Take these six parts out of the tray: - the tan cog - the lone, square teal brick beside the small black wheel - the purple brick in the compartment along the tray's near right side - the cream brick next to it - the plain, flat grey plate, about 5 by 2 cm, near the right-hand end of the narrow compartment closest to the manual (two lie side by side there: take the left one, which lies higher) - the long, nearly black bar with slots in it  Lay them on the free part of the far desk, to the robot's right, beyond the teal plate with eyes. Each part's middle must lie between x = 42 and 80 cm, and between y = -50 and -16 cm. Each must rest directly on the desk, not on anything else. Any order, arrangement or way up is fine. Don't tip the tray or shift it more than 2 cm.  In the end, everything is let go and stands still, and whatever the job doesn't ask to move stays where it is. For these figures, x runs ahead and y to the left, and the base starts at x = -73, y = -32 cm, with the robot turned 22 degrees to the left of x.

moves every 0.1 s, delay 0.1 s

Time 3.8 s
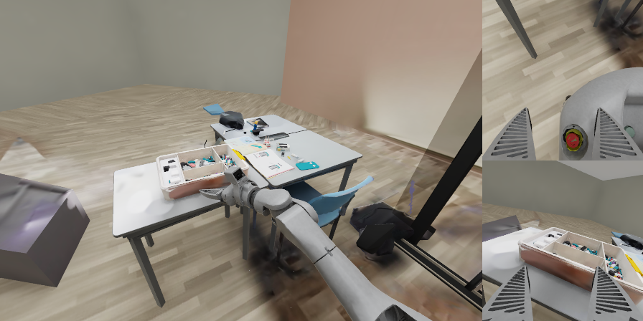C531 R465616406433528569565475572119e559606271 L440705291501594535600499498119e431594189 E500530

R413419448529465487500e518464558
R431446439528466483500e519459555
R452472437526467479500e521453552
R475496442525469476500e522448548
R499515452523472474500e524444543
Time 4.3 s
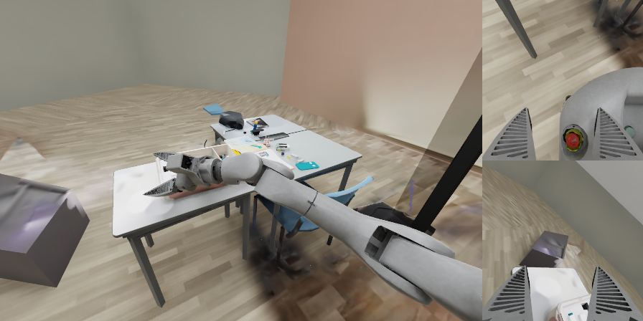C531 R426592374409530528500432573119e568588296 L440705291501594535600499498119e431594189 E500530

R522528466521475472500e525441537
R544535482519478471500e525439531
R563536497517481470500e526438525
R578533510516484470500e526438518
R589525520514488471500e526439512
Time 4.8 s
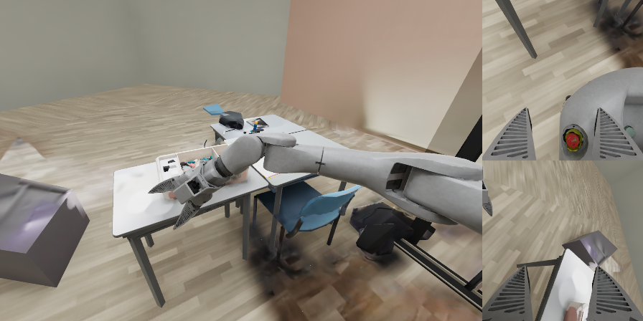C531 R444613357428569506438432539119e580561311 L440705291501594535600499498119e431594189 E500530

R597516528512491472500e525441506
R600506531510493474500e524444501
R599496531509495476500e522448497
R595489528507497478500e521453493
R588484525506499481500e519459491
